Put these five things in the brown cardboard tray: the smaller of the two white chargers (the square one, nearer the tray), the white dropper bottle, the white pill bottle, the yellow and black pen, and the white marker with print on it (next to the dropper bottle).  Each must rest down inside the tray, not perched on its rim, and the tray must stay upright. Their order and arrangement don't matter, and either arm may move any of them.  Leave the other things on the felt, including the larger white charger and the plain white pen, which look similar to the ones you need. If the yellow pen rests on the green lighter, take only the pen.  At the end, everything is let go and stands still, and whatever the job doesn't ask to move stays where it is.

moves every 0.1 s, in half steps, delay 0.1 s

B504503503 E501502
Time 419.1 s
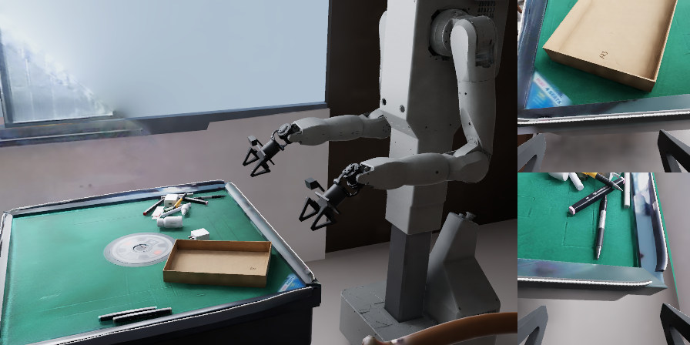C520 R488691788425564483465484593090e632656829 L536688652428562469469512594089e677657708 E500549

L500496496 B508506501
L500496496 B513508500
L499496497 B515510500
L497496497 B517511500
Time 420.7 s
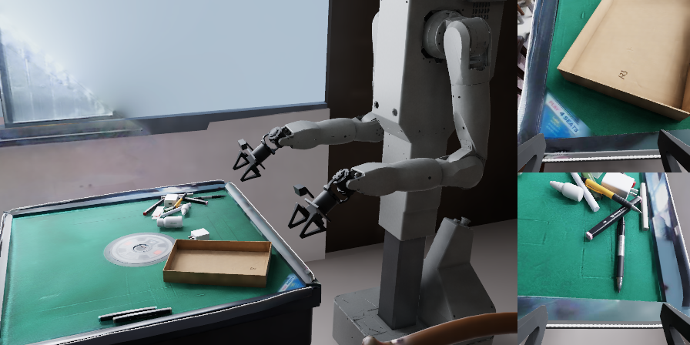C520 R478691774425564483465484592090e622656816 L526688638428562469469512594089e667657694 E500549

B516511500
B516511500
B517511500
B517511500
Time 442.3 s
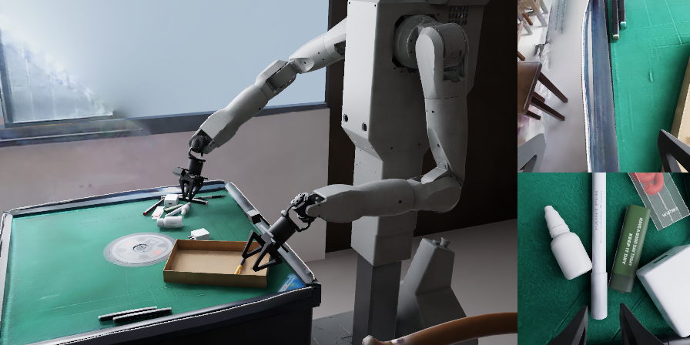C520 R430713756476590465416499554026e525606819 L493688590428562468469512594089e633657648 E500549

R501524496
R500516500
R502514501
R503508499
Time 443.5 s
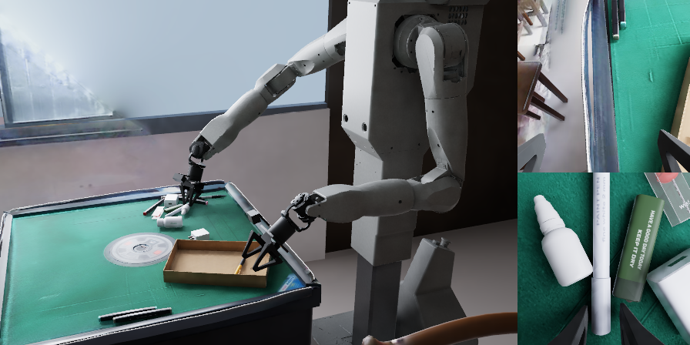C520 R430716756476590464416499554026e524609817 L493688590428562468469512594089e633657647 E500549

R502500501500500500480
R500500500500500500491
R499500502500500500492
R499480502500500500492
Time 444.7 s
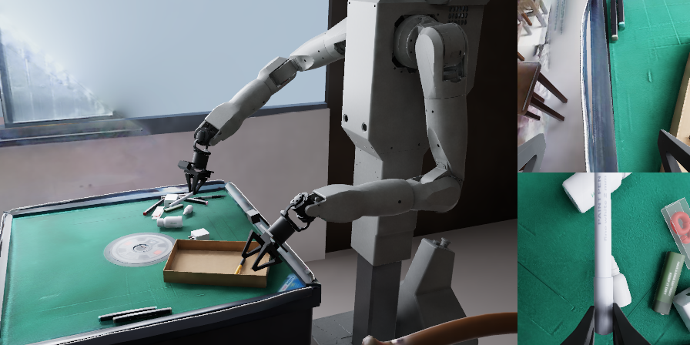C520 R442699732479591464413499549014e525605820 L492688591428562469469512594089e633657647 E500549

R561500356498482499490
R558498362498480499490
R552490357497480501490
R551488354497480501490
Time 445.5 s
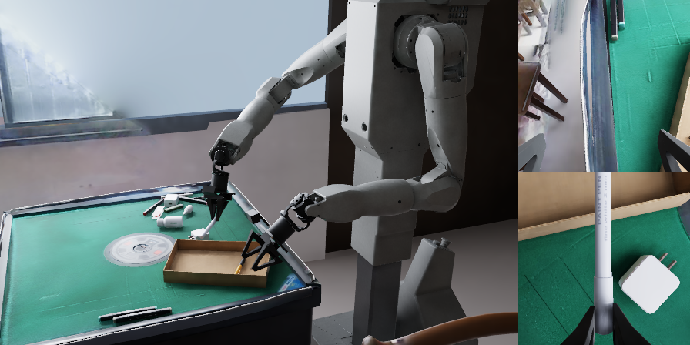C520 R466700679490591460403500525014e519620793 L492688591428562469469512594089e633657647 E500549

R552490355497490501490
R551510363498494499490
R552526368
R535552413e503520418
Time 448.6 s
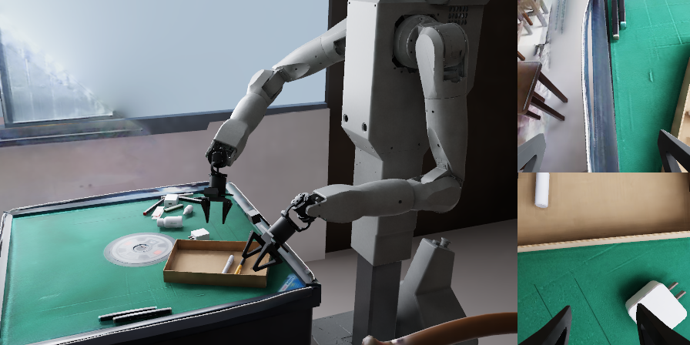C520 R461700686496590457401502514052e511608797 L493688590428562468469512594089e633657647 E500549

R417494640503496503500
R421496641
R424496638503498503500e515474551
R427498637e518482543
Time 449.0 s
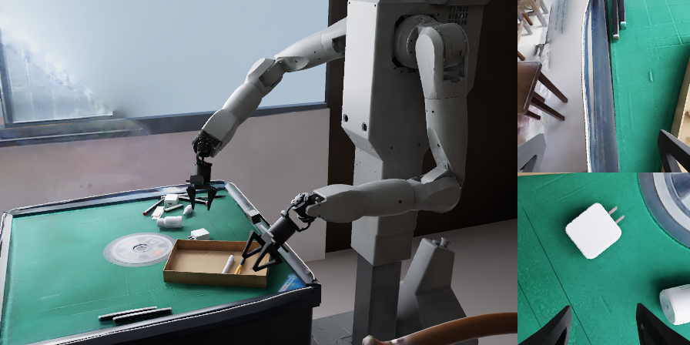C520 R445698711496590457401500510052e511600807 L493688590428562468469512594089e633657647 E500549

R427500637501500503500
R446512619
R454516598
R468520563
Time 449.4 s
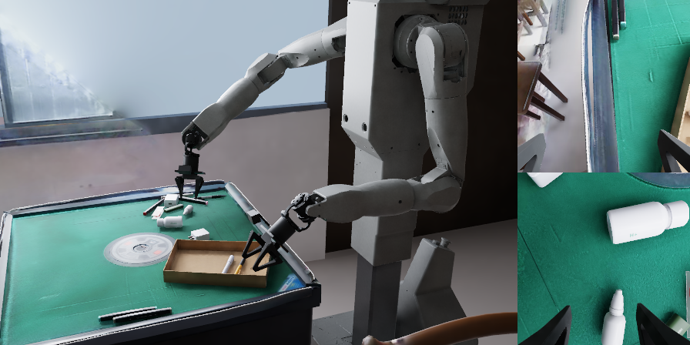C520 R433700736494590458401499511052e513598813 L493688590428562468469512594089e633657647 E500549

R480524535
R492526514
R500526500
R506524496
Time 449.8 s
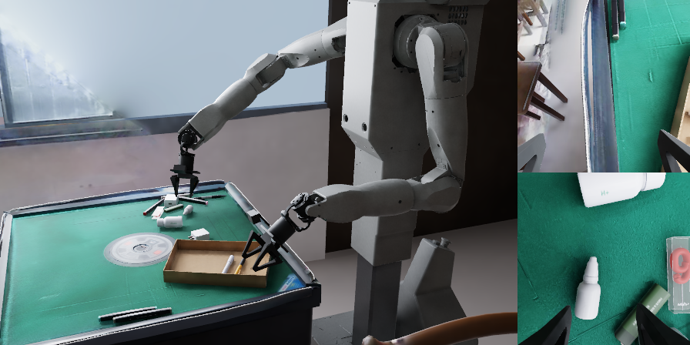C520 R429703741493590458401498512052e513598812 L492688590428562468469512594089e633657647 E500549

R506520496
R503510499
R500504500
hold
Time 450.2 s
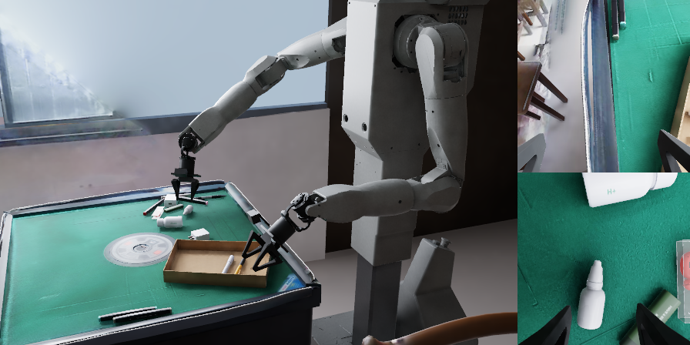C520 R430705740494590457401499511052e513600811 L492688590428562468469512594089e633657647 E500549

hold
hold
hold
hold
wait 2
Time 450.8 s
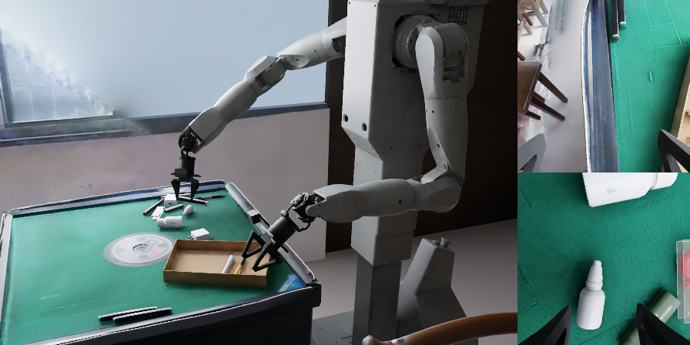C520 R430705740494590458401498511052e513600811 L492688590428562468469512594089e633657647 E500549

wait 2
R513514499500512500493
R526526495501526498493
R529542498500522496500
R520548503499512497500
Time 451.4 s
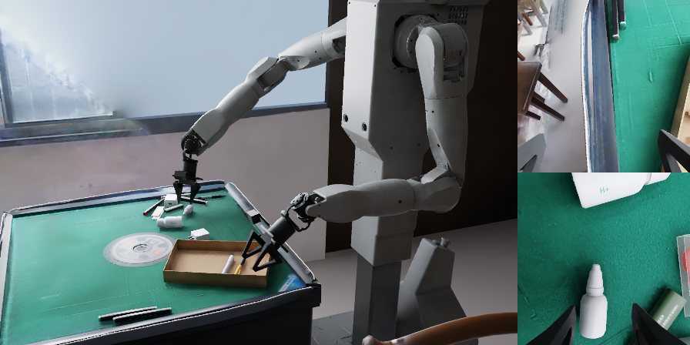C520 R433709738490591459402500521045e515602811 L492688590428562468469512594089e633657647 E500549

R501536509500506500500
R498524499
R498514495
R498510493
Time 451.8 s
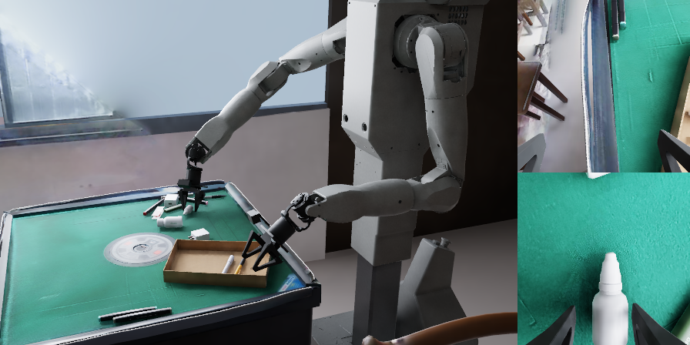C520 R434716740489591459403499524045e516605810 L492688590428562468469512594089e633657647 E500549

R499506497
hold
hold
hold
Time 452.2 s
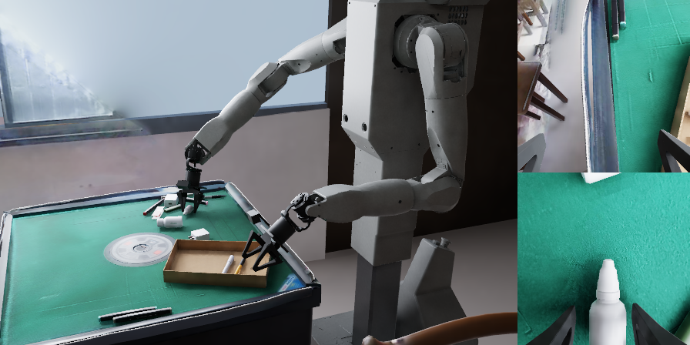C520 R433716740489591459403499524045e516606809 L492688590428562468469512594089e633657647 E500549

hold
R498498499500500500468
R498498499500500500468
R498498499500500500482
R500500500500500500488
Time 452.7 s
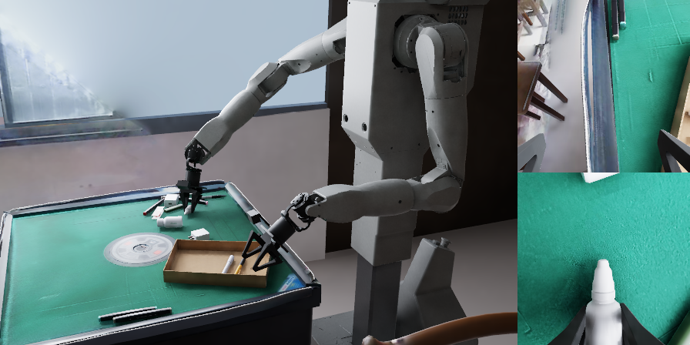C520 R433716740489591459403499524025e516605809 L492688590428562468469512594089e633657647 E500549

R500480500500500500488
R500460500500500500489
R508422490
R506392483
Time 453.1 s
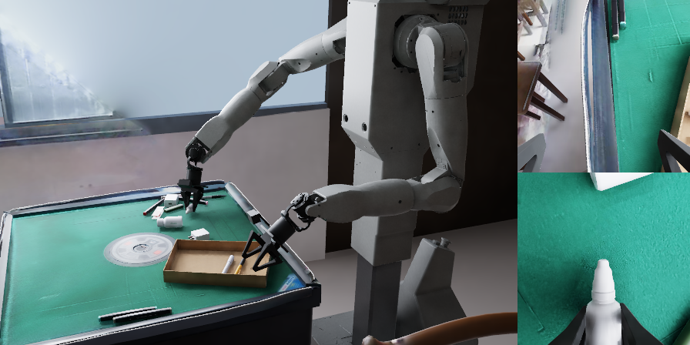C520 R436711738491591460403501524025e516603812 L492688590428562468469512594089e633657647 E500549

R529412445
R551452410
R580488380e510532485
R601508367500494496490e511548472
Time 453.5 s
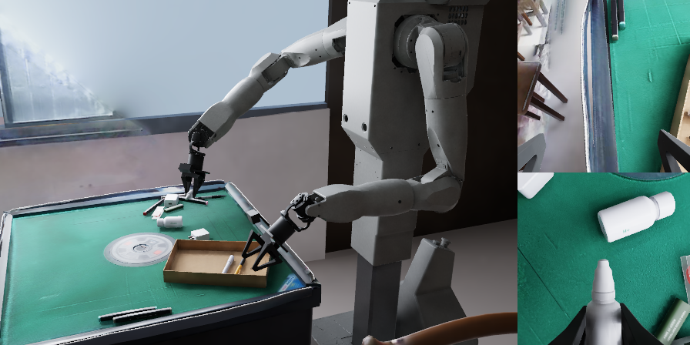C520 R441697724487591460404498526025e517600815 L492688590428562469469512594089e633657647 E500549

R603516370500494496490
R596510376499494497490
R585502376
R582498375
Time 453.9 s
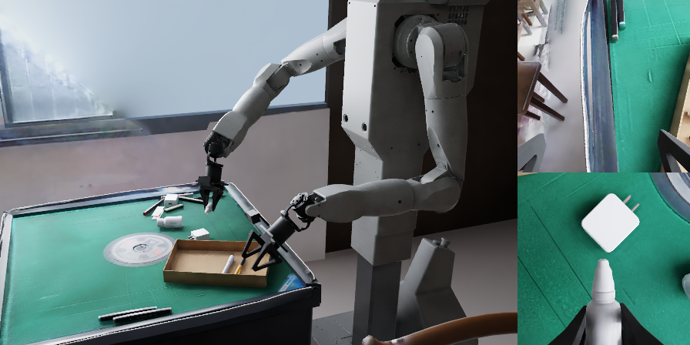C520 R460700700489591460403499523025e518609807 L492688590428562469469512594089e633657647 E500549

R586498370
R586496368497496497490
R592500370499494497490
R589500373
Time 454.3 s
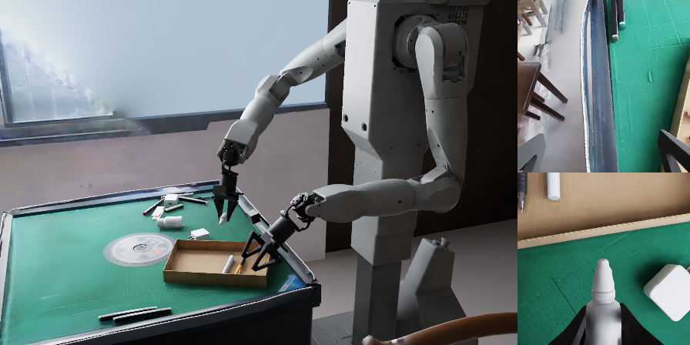C520 R474699676489591460403498522025e518619794 L492688590428562469469512594089e633657647 E500549

R587498371
R588498369
R588514375e511540404
R584528380e510532401
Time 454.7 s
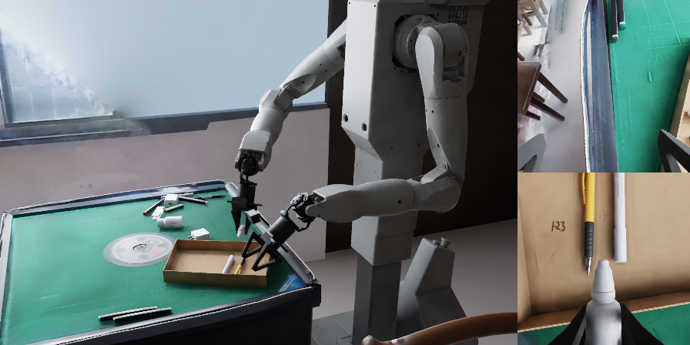C520 R491700652490591459402499522025e521628778 L492688590428562469469512594089e633657647 E500549

R552554425
R519562460
R498558495
R490548509e489492489
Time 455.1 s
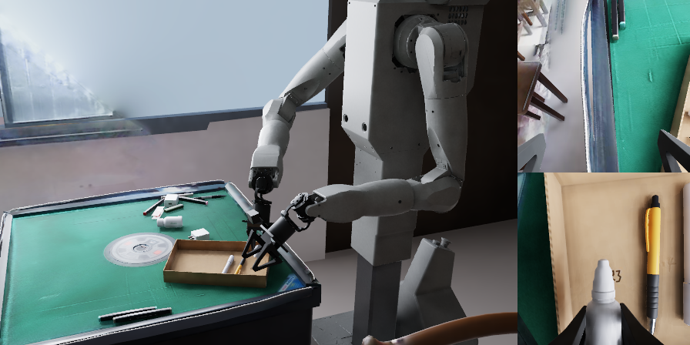C520 R497710641490590458402499521025e522632766 L493688590428562468469512594089e633657647 E500549

R500530504e483486494
R499518502
R489500496
R494500498
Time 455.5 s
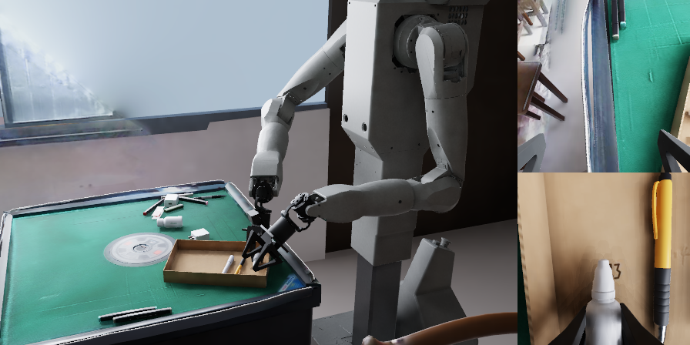C520 R498715642490591459402499521025e521631765 L493688590428562468469512594089e633657647 E500549

hold
hold
R500498500500500500514
R500498500500500500512
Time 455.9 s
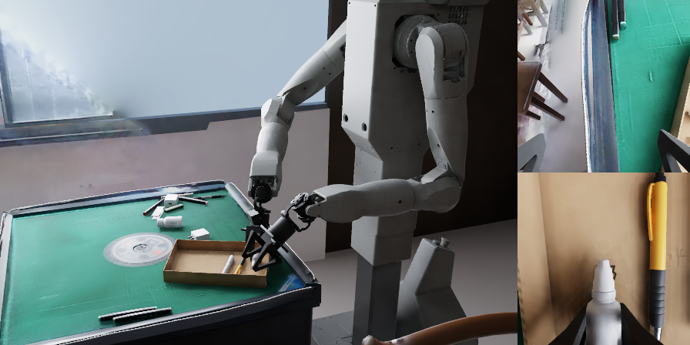C520 R498715642490591459402499521027e521631765 L493688590428562468469512594089e633657647 E500549

R500474500500500500508
R500450500e472474513
R480418514e456456530
R443398536
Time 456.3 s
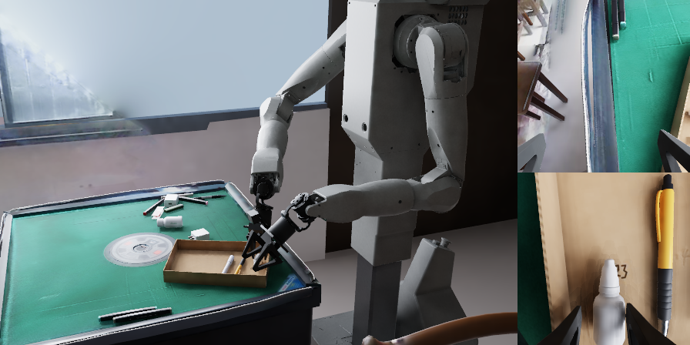C520 R501708641494591459402502520035e519628768 L493688590428562468469512594089e633657647 E500549

R399428573500522504500
R382472601501542503500
R393508613504554500500e516498570
R425528613505556493500e522504560
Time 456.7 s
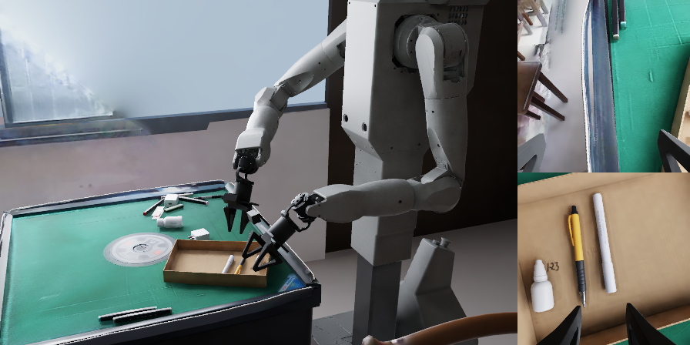C520 R477695656480590461410498543035e516624777 L493688590428562468469512594089e633657647 E500549

R426514594501558496500
R416498581500560500500
R427506579501560498500
R431510579501558498500e513506516
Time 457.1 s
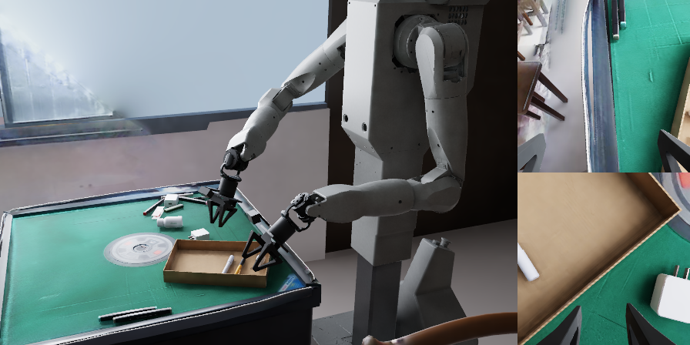C520 R461695672466590473436499577035e521626784 L493688590428562468469512594089e633657647 E500549

R427512584501558498500e505500510
R420506585501558498500
R398494594500558500500
R397498596500554500500
